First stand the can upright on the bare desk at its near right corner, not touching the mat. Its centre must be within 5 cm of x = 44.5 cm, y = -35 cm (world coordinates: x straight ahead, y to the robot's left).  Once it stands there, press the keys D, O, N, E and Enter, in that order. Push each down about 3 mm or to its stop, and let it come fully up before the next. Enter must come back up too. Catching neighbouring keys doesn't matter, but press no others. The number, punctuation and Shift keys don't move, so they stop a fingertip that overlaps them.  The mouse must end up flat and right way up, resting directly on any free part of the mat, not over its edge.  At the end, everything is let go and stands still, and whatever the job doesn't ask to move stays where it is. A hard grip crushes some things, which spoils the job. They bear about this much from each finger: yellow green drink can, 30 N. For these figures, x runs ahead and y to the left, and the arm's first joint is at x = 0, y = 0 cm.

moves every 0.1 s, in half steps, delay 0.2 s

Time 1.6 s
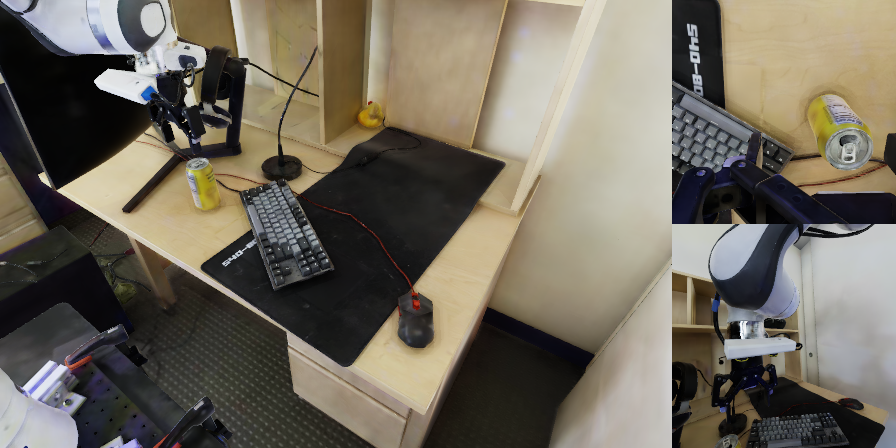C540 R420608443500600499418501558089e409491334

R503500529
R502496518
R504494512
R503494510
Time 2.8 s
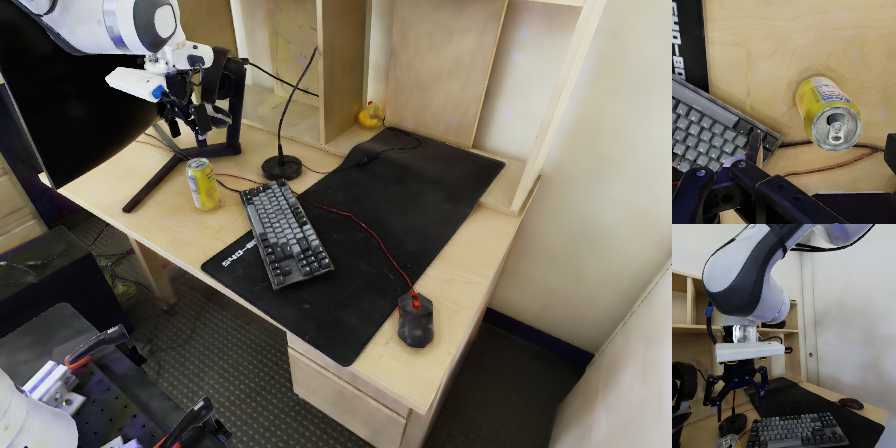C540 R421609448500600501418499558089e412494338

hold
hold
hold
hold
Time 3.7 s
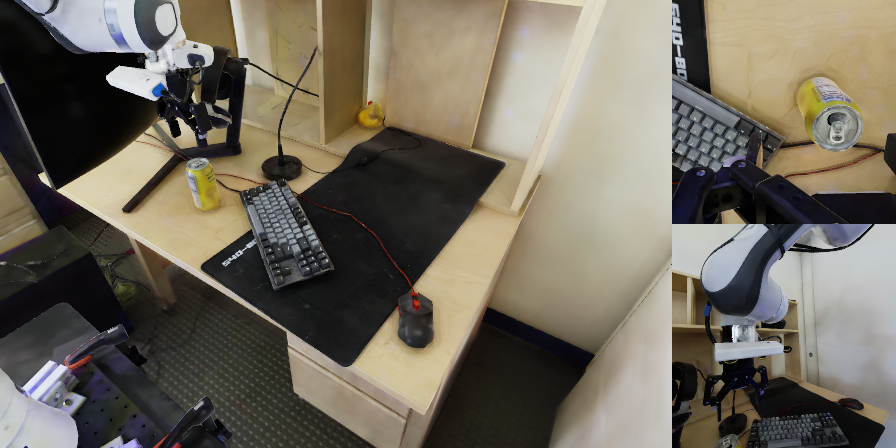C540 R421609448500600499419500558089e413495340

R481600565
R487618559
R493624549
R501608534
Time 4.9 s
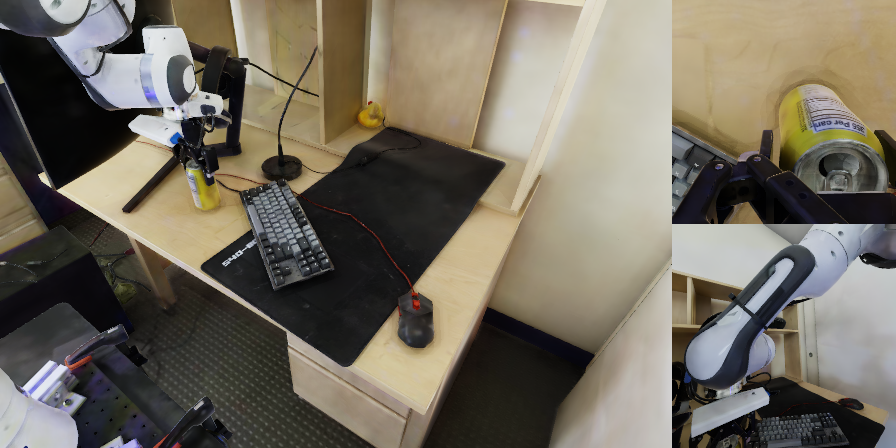C540 R418638456500600496419502558065e419509356

R503502510506500500500
R503488510506500500500
R503472510506500500500
R504440508506500500500
R506410502
R510392491
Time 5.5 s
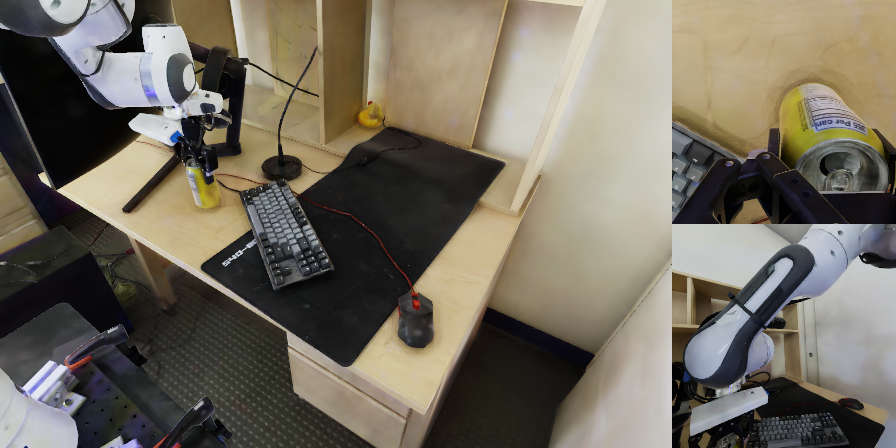C540 R418636458500600498419502558065e418508355

R512382479
R514402473
R513424471
R506456472501494504500
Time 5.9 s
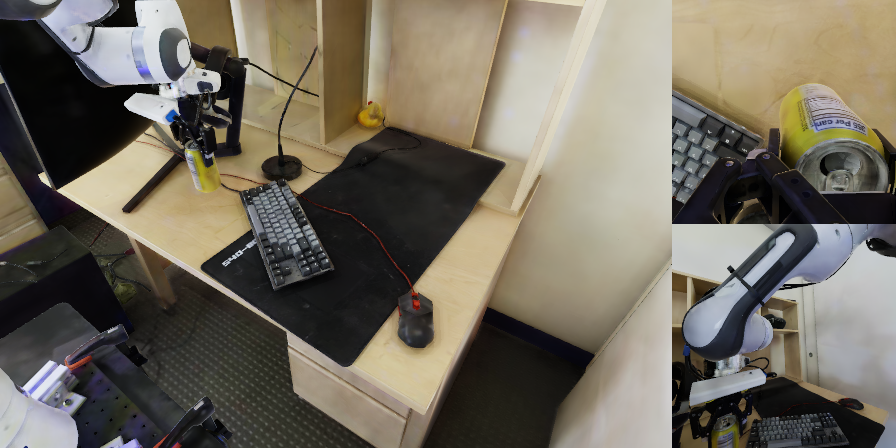C540 R420622459502600499420502560065e417504352

R501478475501494504500
R495492477501494504500
R493494478500496506500
R495494479501496504500
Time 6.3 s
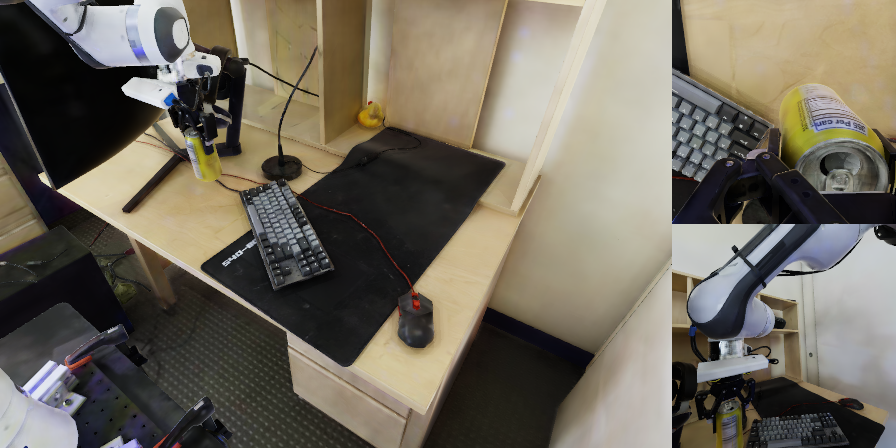C540 R422617458502600499420502559065e416502349

R494492481501496504500
R496492482501496504500
R496490482502496505500
R496490482502496505500
R496490482502496505500
R496490482502496505500
R493490483502496505500
R497490484
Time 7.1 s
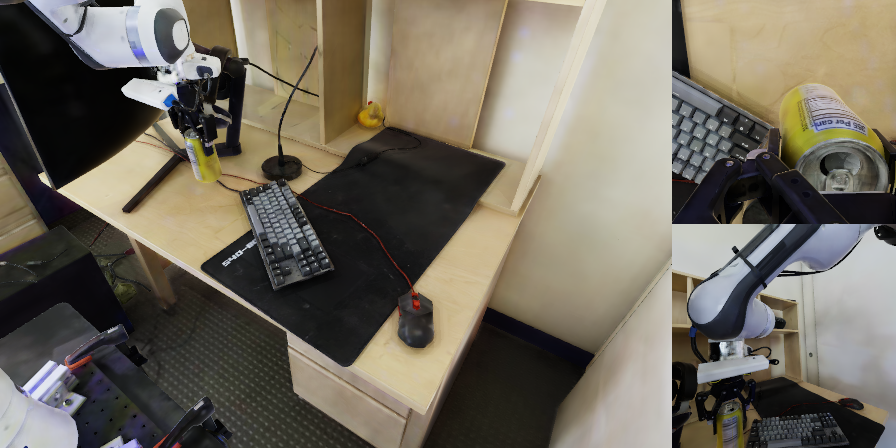C540 R421618457502600499420502559065e416501349

R497492490
R498496495
R497498497
hold
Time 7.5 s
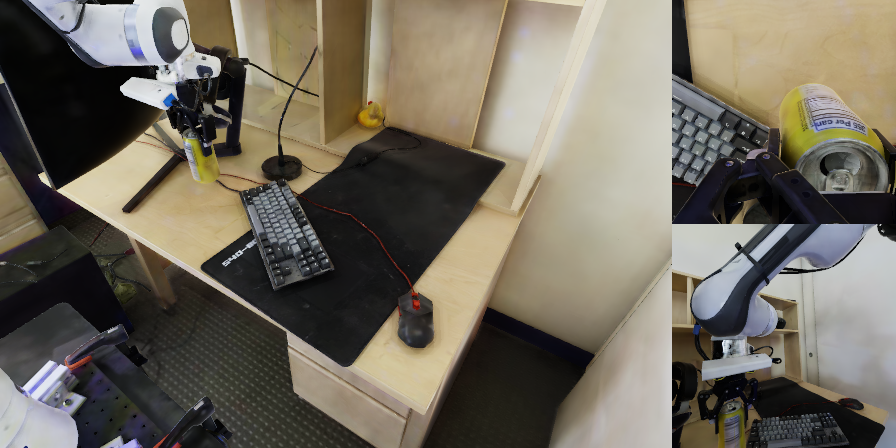C540 R421617456501600499419501559065e416500347

hold
hold
hold
hold
hold
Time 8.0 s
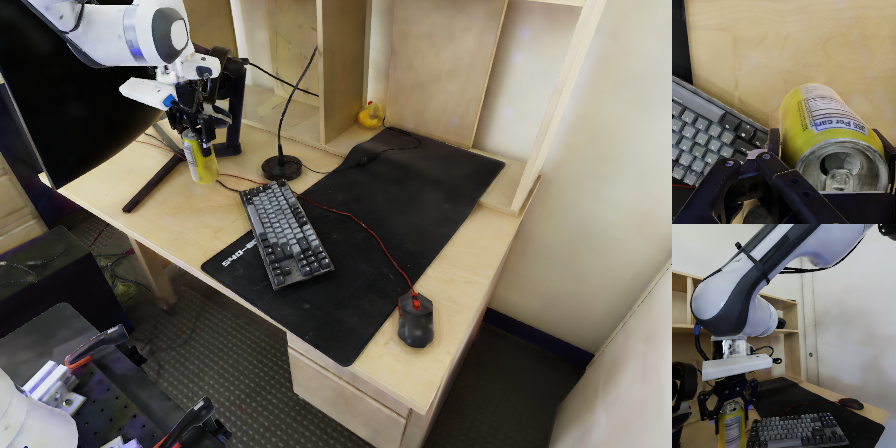C540 R421617455500600499419501558065e415500347

hold
hold
hold
hold
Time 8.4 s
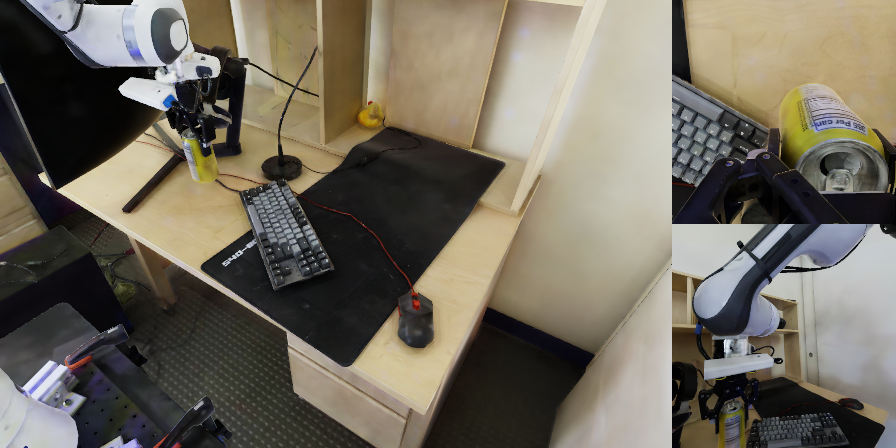C540 R421616455500600500419500558065e415500346

hold
R515500486
R529500472500504500500
R558500438498508499500
R583498411498512499500
R602496386500514500500
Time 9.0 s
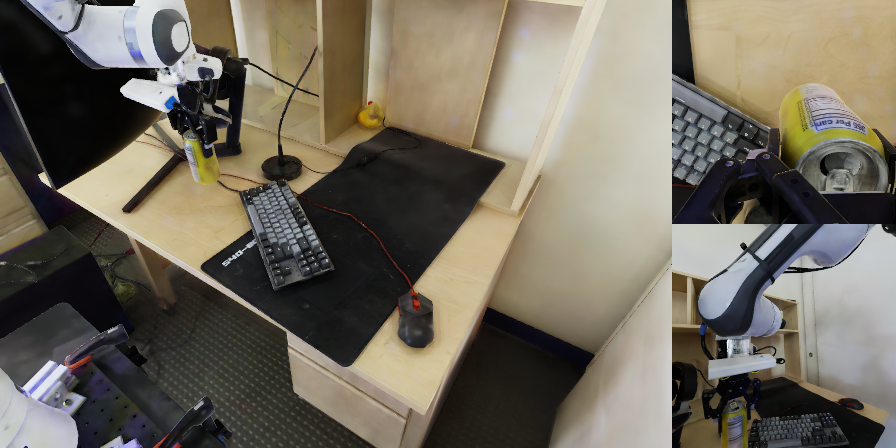C540 R424617452500600500419500559065e416498344

R613494373501516498500
R616494365501516498500
R612492364499516496500
R608492364501516496500
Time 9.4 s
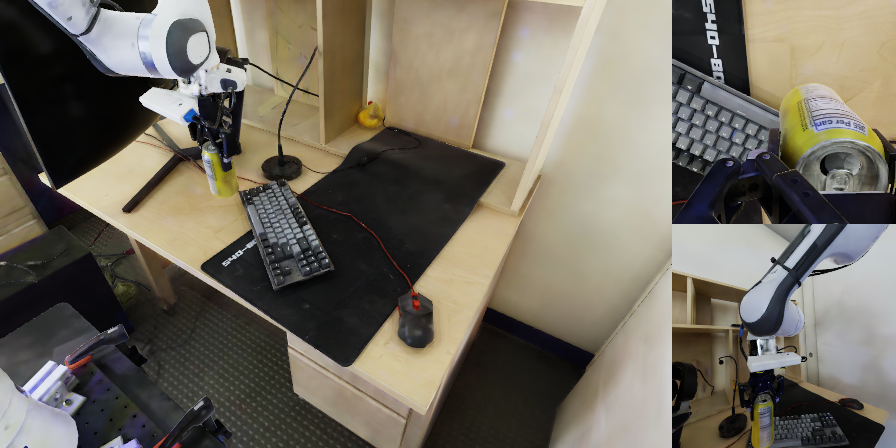C540 R441617436499600499425499566065e416493335

R605492367501516496500
R606492368501516498500
R606492370501516498500
R606492374501516498500
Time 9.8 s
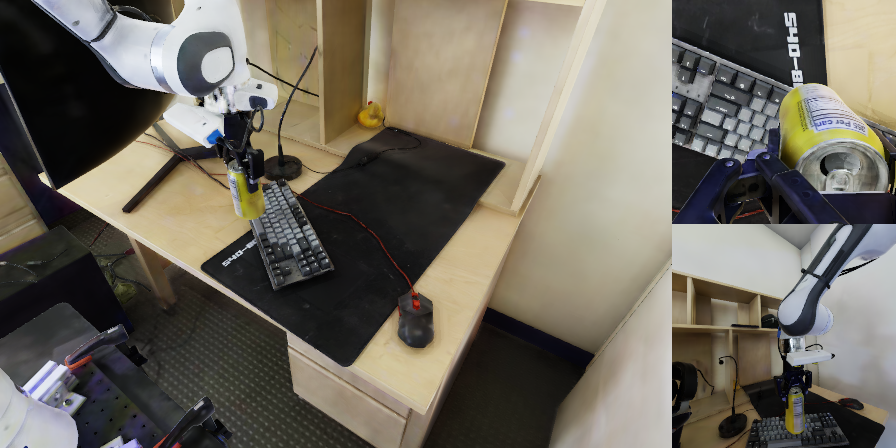C540 R459617416499600499431500572065e415489325

R608492377501516498500
R607494379501516498500
R609494380501516498500
R610494382501516498500
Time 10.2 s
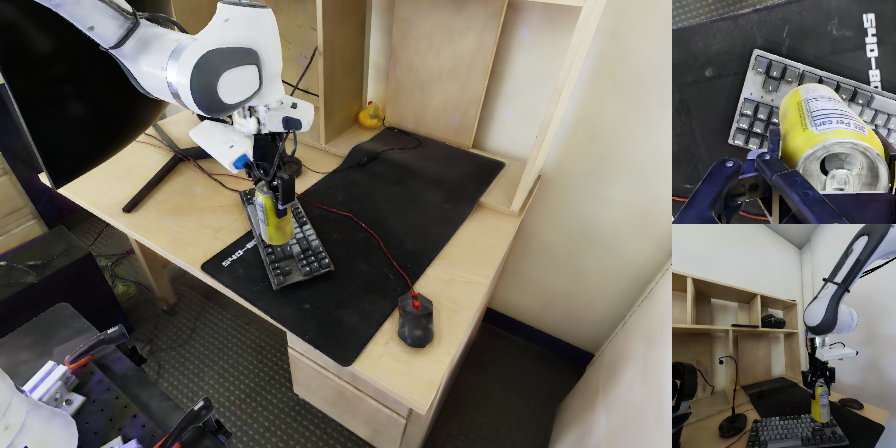C540 R477617396500600499438500578065e414486318

R610496382500516500500
R611496385500516500500
R611496385500516500500
R614496388500516500500
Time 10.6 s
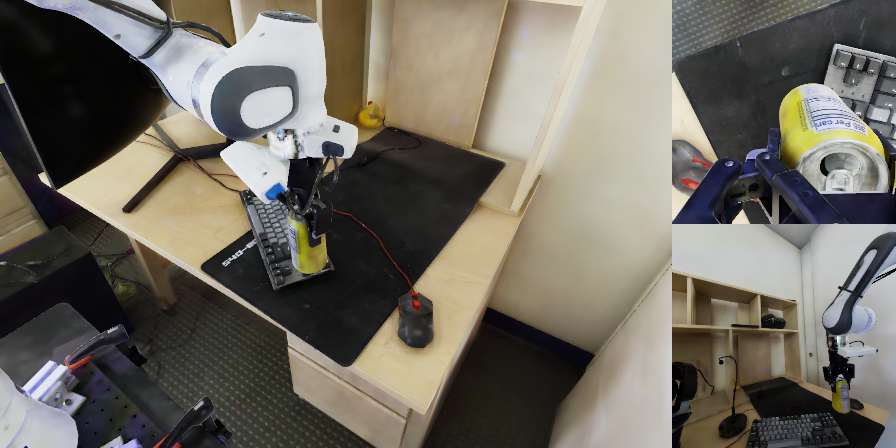C540 R494617376500600499445501584065e416486314

R619496392500516500500
R622498395500516500500
R626504396499514502500
R619522404499514504500
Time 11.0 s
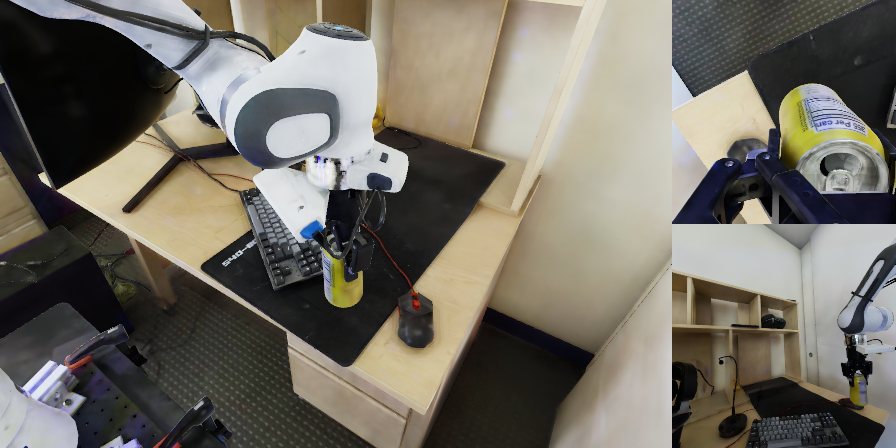C540 R509615356501600500453501589065e419486311

R612538412499512504500
R591566435498510506500
R575586457498506506500
R555598482
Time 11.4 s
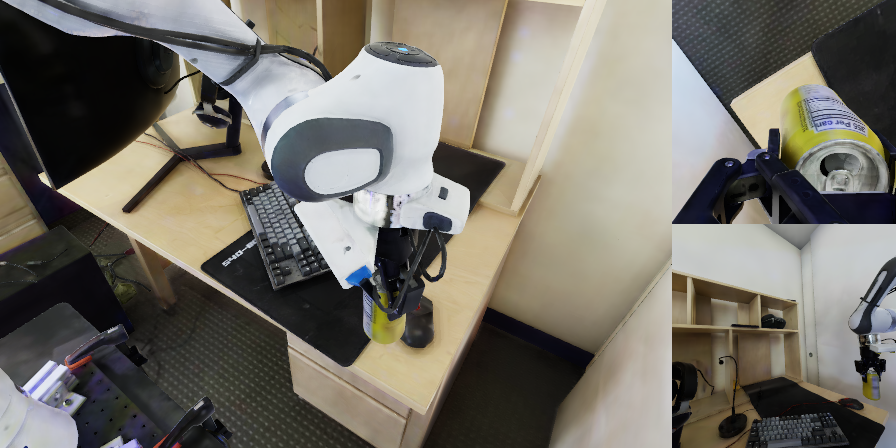C540 R523618340501600500460500592065e426489310

R540600500
R531588507
R528576510
R526556509
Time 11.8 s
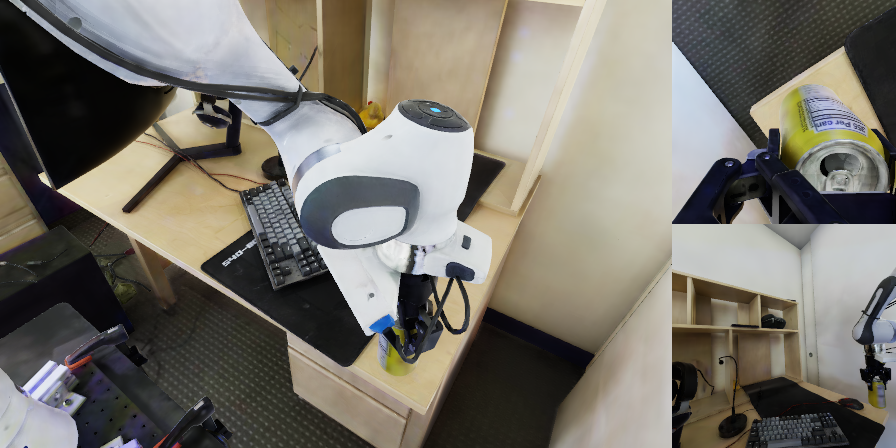C540 R527631336500600500462500593065e435493311

R526542509
R524534511
R524530511
R522524510
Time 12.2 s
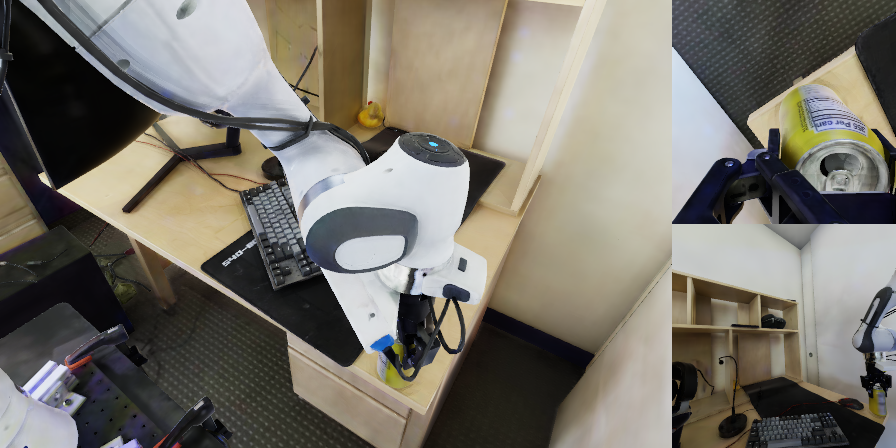C540 R528637336500600500462500593065e440496313

R522520510
R522516510
R520516509
R520516509
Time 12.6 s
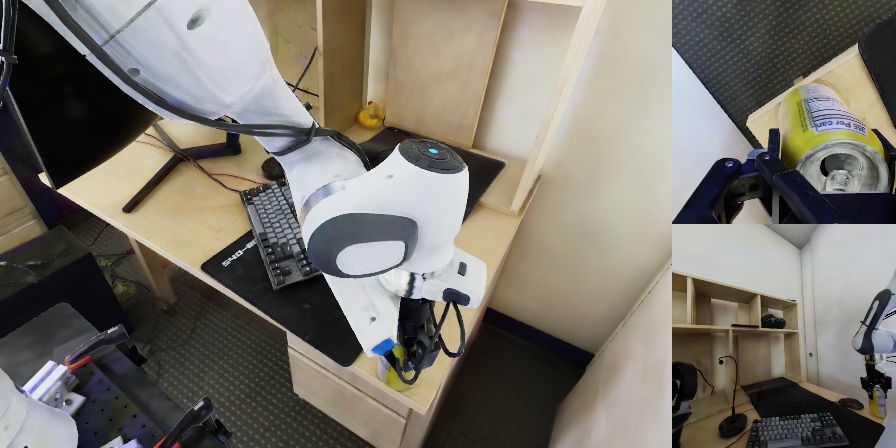C540 R528638336500600500462500593065e441497313

R520516509
R520514509
R520514509
R516514508
R513514507
R511514506
R509514505
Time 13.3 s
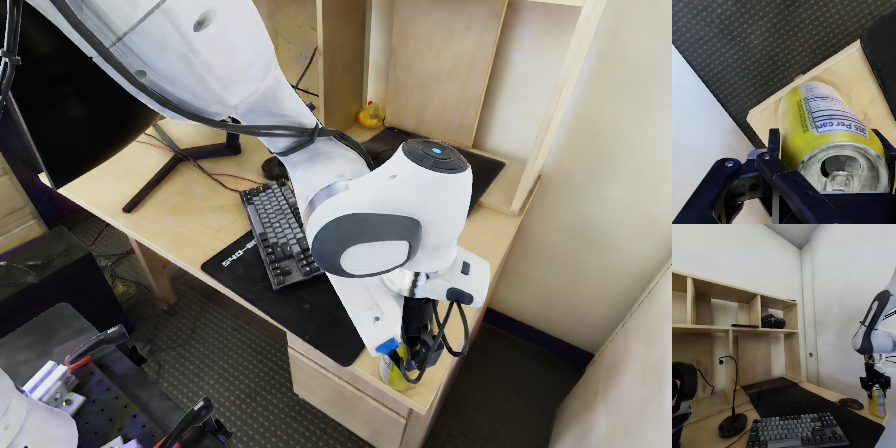C540 R529638337500600500462500592065e442497313

R509514505
R507514505
R505514504
R503514503
R501514504
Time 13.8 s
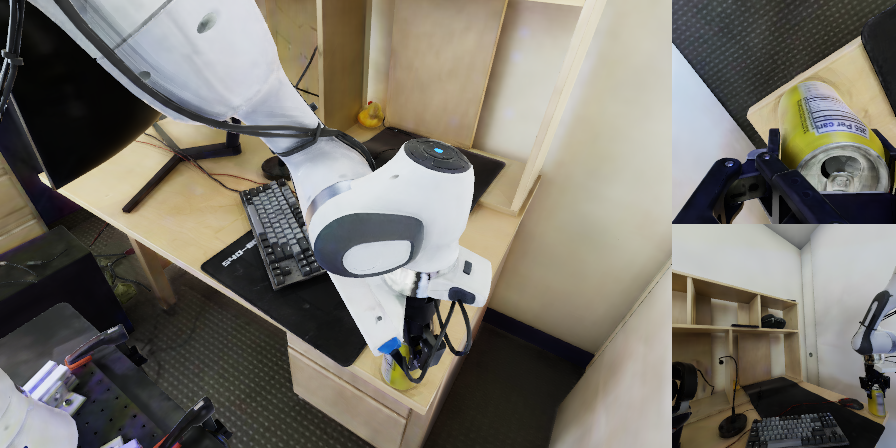C540 R530638337501600500462500592065e442498314

R501514504
R499514504
R499512504499500502524
R499512504499500502524
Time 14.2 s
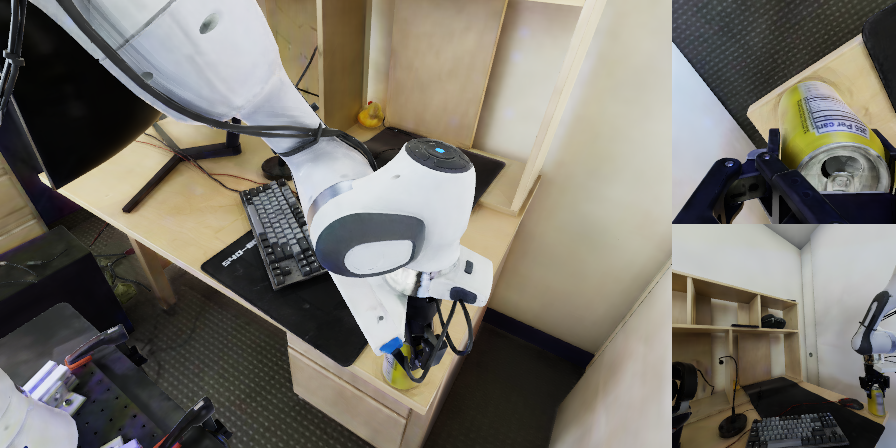C540 R531638337501600500462500592065e442498314

R499510504499500502520
R503504503500500500510
R503478503
R499454502
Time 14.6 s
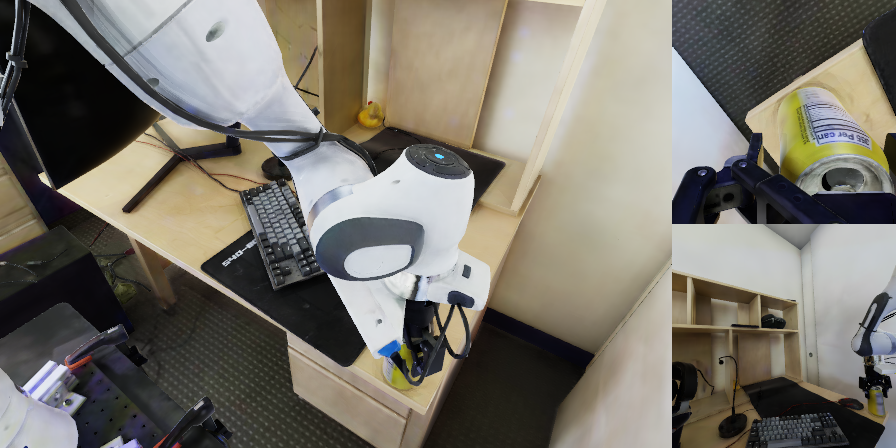C540 R529640337499600500462500592088e443498314

R496408501
R487364500
R471336517499500504500
R454322533495500507500
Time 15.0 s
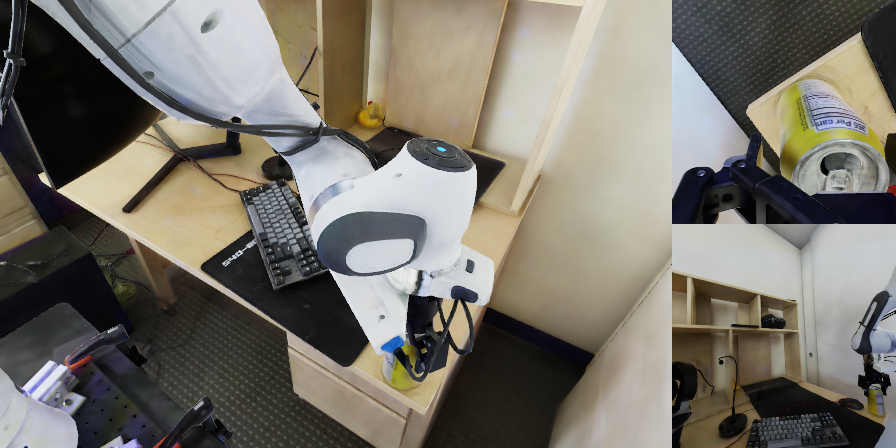C540 R531634338501600501462500592088e439496313

R426370571493500513500
R404426604490502516500
R390480624488502517500
R388512630485504518500
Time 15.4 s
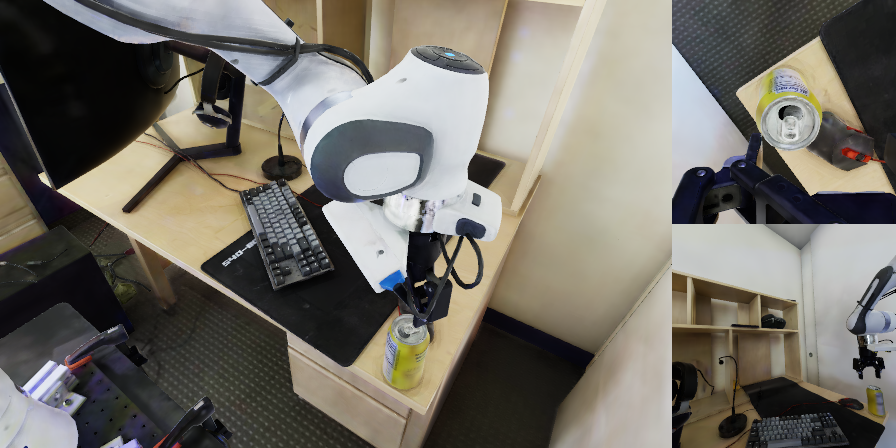C540 R525614347497600501460497592088e429490312

R390522624485504518460
R396524620483506517460
R402524620483506517460
R407522624485506518460
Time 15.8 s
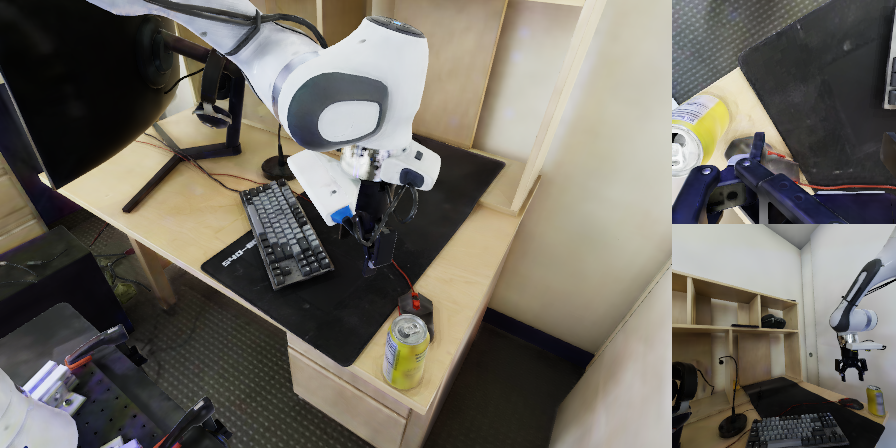C540 R507617370488599498459497591074e427490317

R410520627484506520460
R411520630484506520460
R412520634484506520460
R413522637487506519467
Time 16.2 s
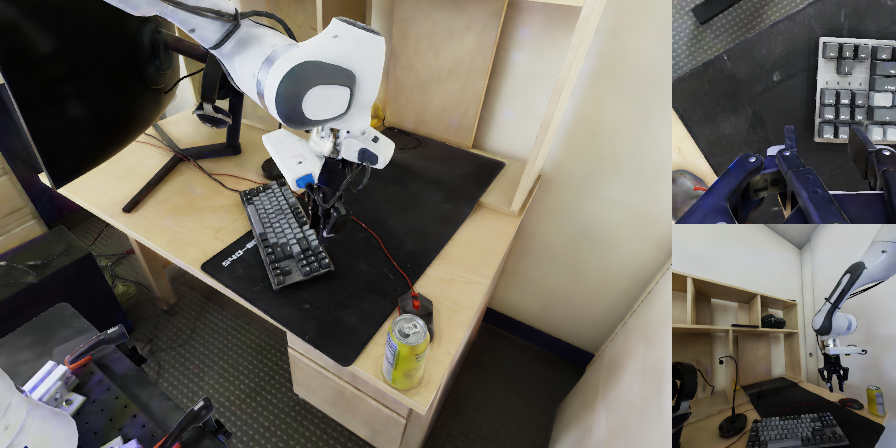C540 R492621390479598493459498591033e429494325

R412524639487508519478
R413524637484508520488
R414522635484506520500
R416522636485506518500
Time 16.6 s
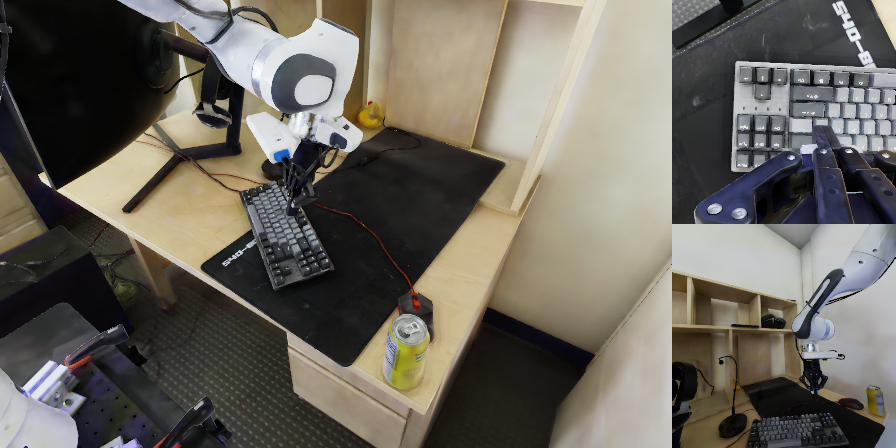C540 R476625411470595490459497591000e433500335

R422522629486506516500
R427522622484506515500
R440528608485506514500
R452536598485506512500
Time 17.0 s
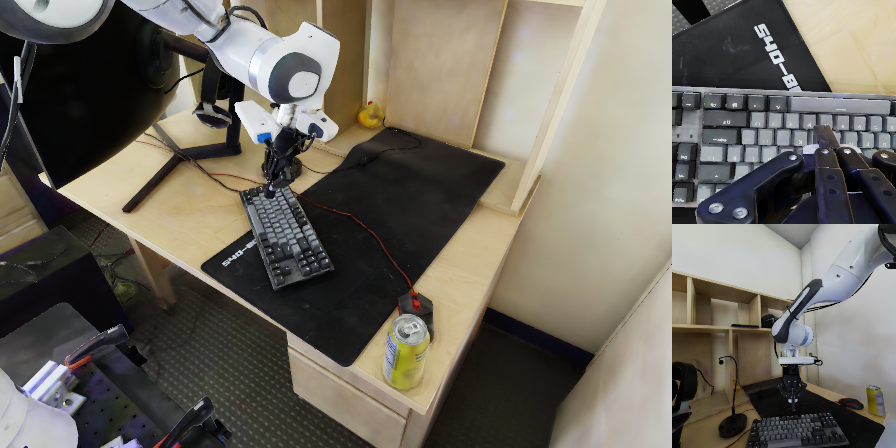C540 R462629431462592486459497591000e436510346

R475550576487506508500
R490560558489506507500
R504558537490506503500
R510552525491506501500
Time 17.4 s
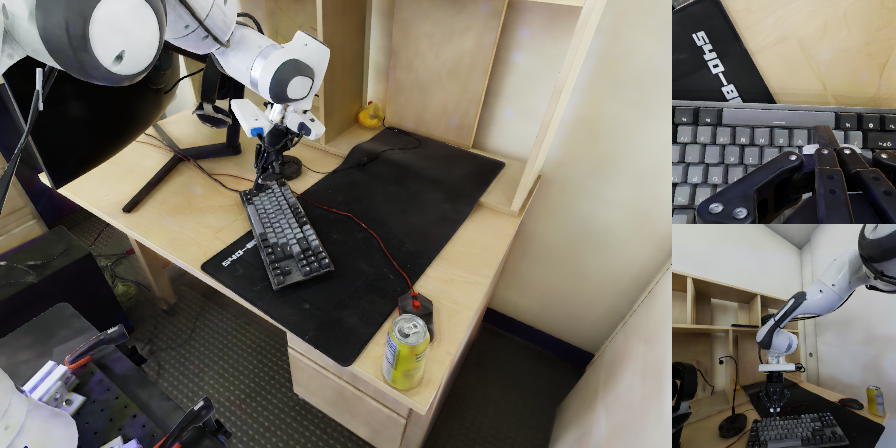C540 R456636443457589484459497591000e438522355

R512536515490504499500
R511522512490504499500
R508508507491504497500
R506498502491502497500
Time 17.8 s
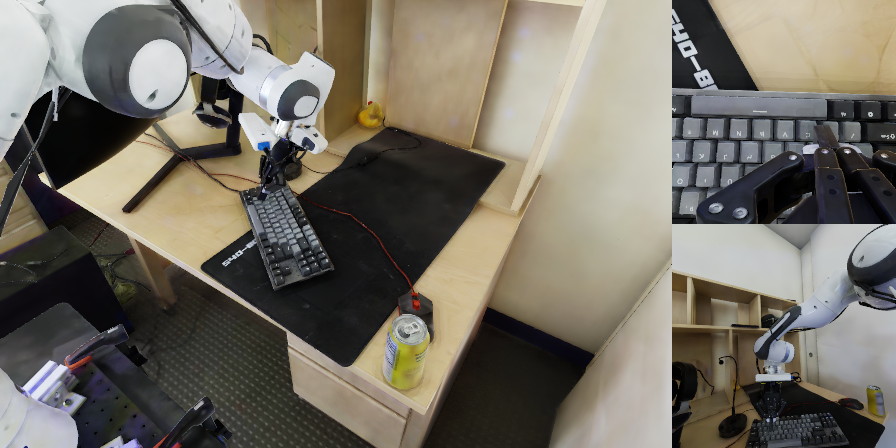C540 R456645447455588485461496592000e440530359

R503492499491502497500
R501490496491502497500
R502490494491502497500
R500490494489502496500
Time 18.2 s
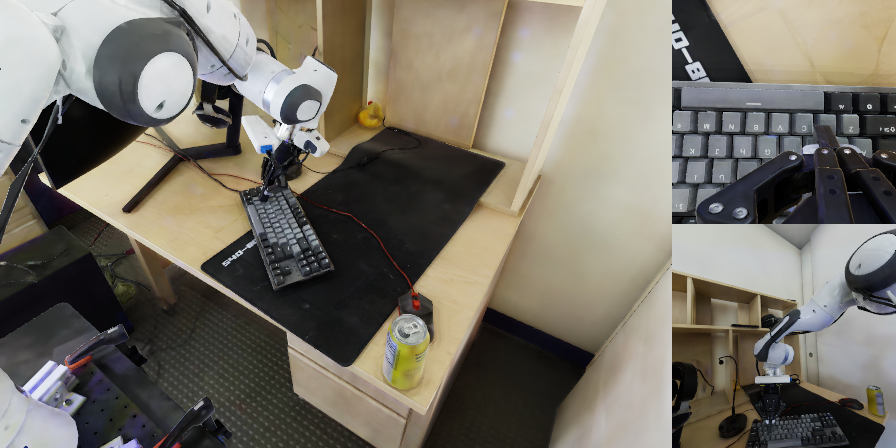C540 R457646448455588485461495592000e441532360

R500490494489502496500
R500490494491502497500
R502492494491502495500
R503492492491502495500
R503492492491502495500
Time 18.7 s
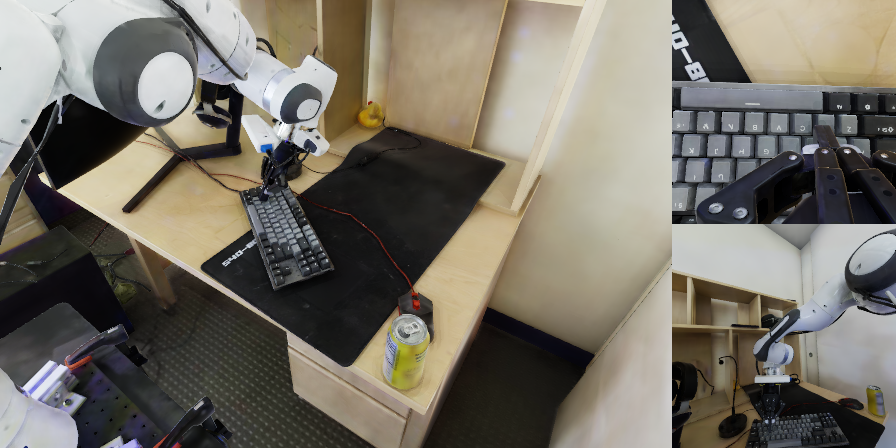C540 R457646448455588485461496592000e440532360

R503492492491502495500
R503492492491502495500
R503492492491502495500
R503492492491502495500
R503494492491500495500
R504494495494500498500
R504496495
R506498496
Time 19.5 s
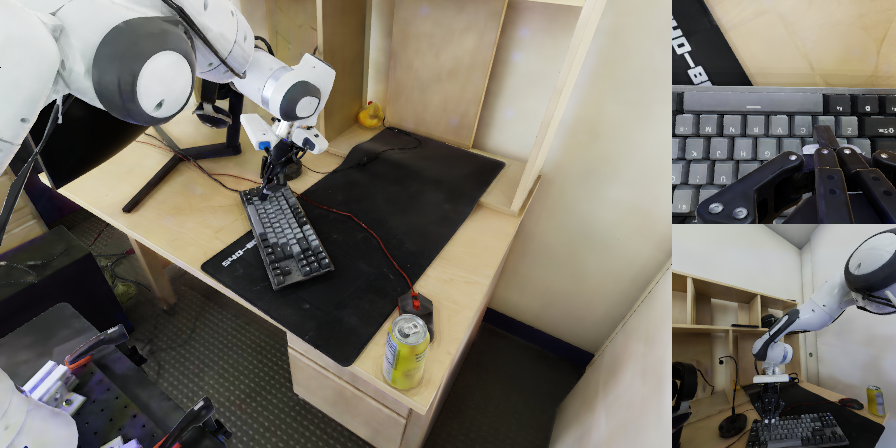C540 R456645448456588483461499592000e440532361

R506500496
R504500495
R504500495
R503500497
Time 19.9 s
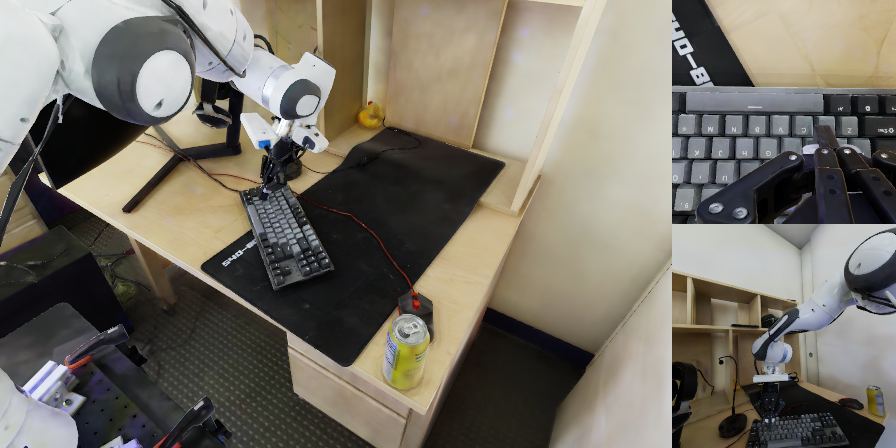C540 R457645447456588482461499592000e440532361

R503500497
R503500497
R503508497
R503514497
R503520499
R503522499
R504522501
R506522502
R505516504
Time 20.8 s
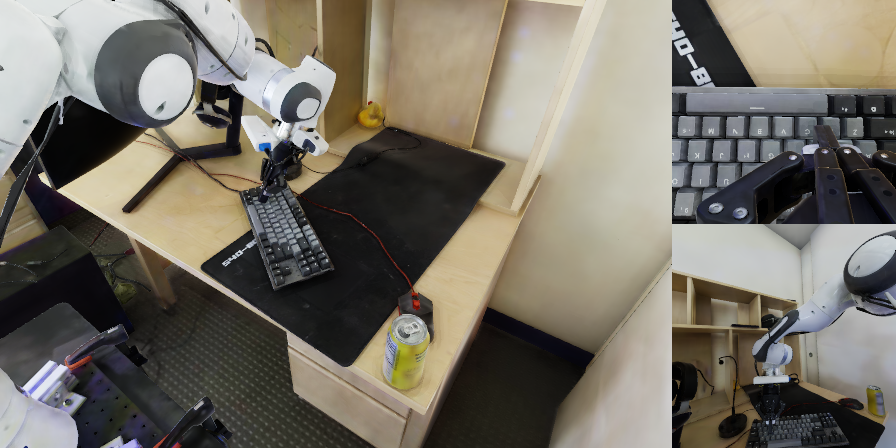C540 R456647447455587482461500592000e440533361

R505512504
R505510504
R505508504
R505508504
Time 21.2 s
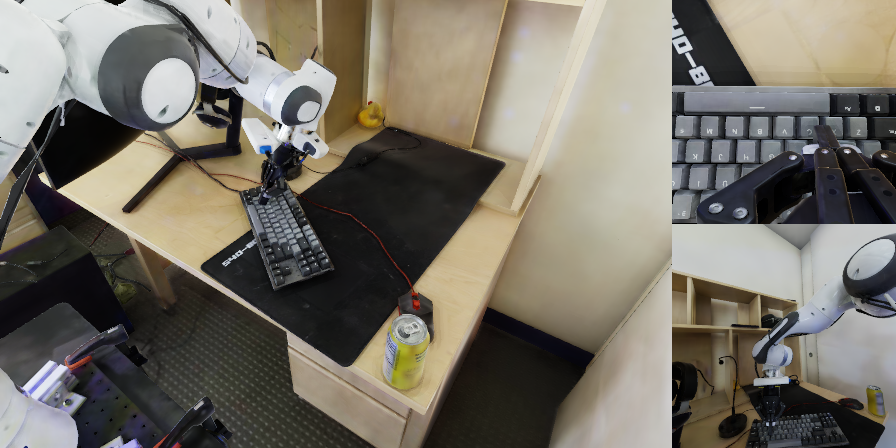C540 R457648447455588481461500592000e440534362

R505508504
R503508503
R503508503
R503508503
R503508503
R503508503
R503508503
R504508501
R504506501
R502474501
R502442501
R509438482
R513438458
R523448423
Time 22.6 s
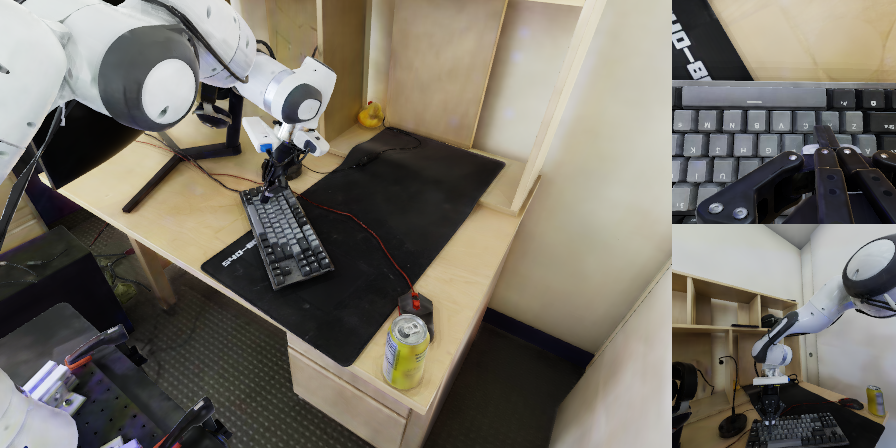C540 R458645448456588482461499592000e440533361

R530458392
R534466370
R534470362
R525478377
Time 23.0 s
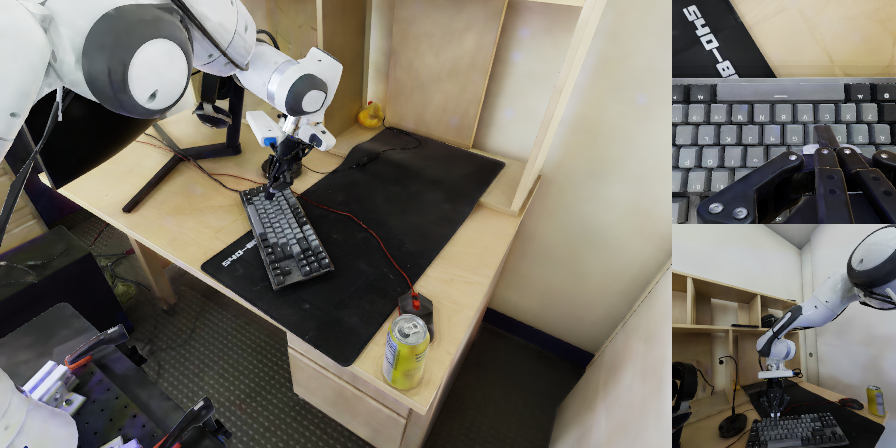C540 R463641439457588481463501593000e441527357

R517484393
R510500431
R510512461504496499500
R509520482504496499500
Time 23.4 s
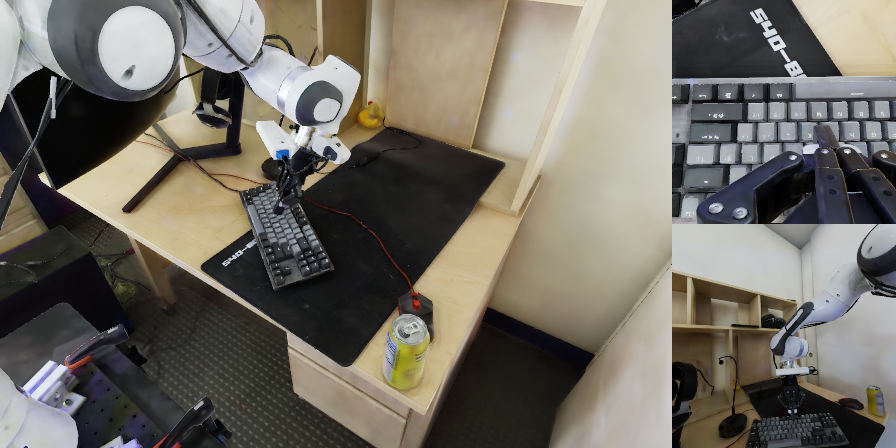C540 R470641425456588481463502593000e443521351

R511522493504496499500
R508524496504496499500
R507524498504496499500
R504522499506496500500
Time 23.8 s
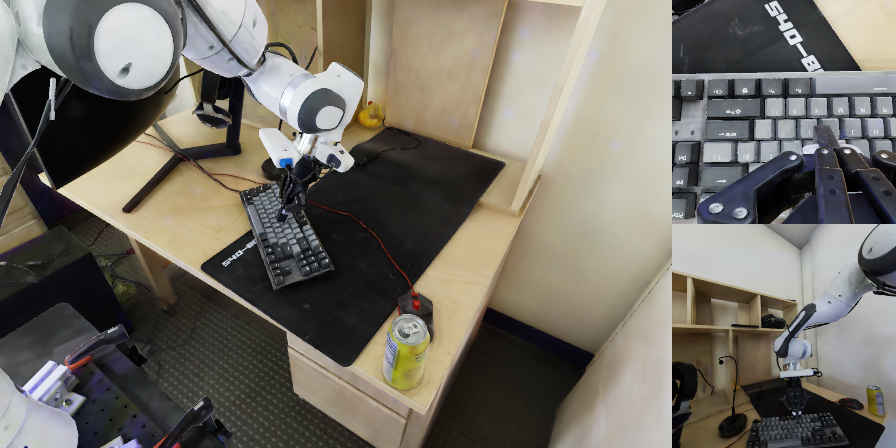C540 R471644424456588480463503593000e444521351

R504518499506494502500
R504516499506494502500
R504516499504496501500
R504512499504496499500
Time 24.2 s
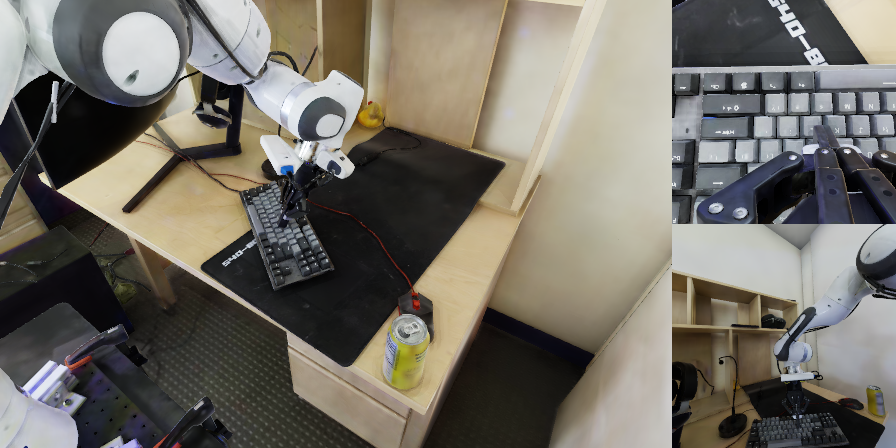C540 R471647424456588480463502593000e444523351

R504508501504496499500
R504508501504496499500
R504508499504496499500
R504508499504496499500
R504508501504496499500
R504508501504496499500
R504508499504496499500
R504508499504496499500
R504508501504496499500
R504508501504496499500
R504508499504496499500
R504508499504496499500
R504508501504496499500
R504508499504496499500
R504508499504496499500
R504508501504496499500
R504508501504496499500
R504508499504496499500
R504508499504496499500
R504508501504496499500
R504508499504496499500
R504508499504496499500
R504508501504496499500
R504508501504496499500
R504476499504496499500
R504444499504496499500
R483440505504496501500
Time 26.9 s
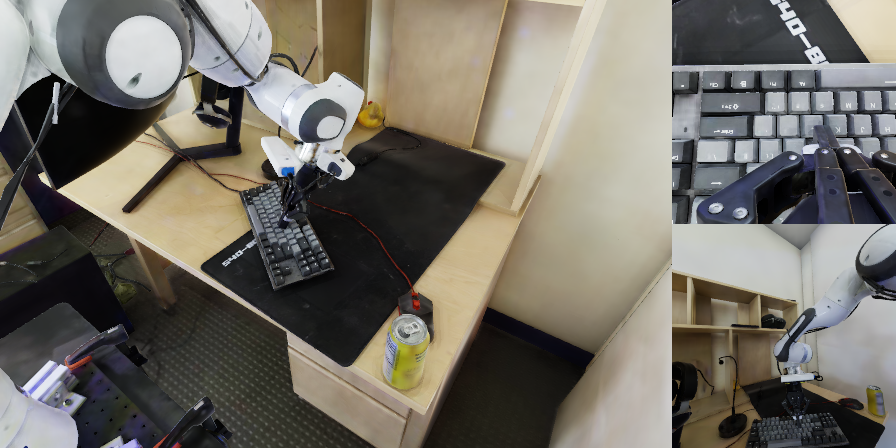C540 R471647424456588480463502593000e444523351

R462438506
R427450508
R402464512
R395478507
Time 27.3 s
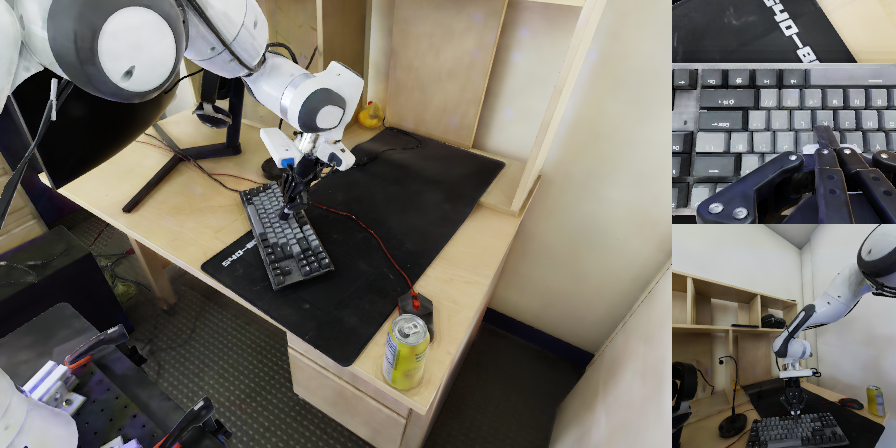C540 R470642427458589482462501592000e442521351

R403488504
R444502501
R482514498504504501500
R505518498506506502500
